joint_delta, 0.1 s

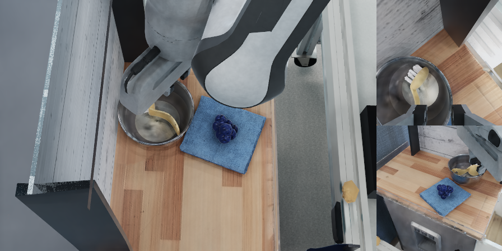R joints -39 16 25 -151 -2 168 69, 424 -79 78, 7 10 -99, -59 -79 -12, 23. Camera 387 279 798, 2 -37 -93, -100 -5 0

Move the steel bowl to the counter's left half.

R507491487492499500517501
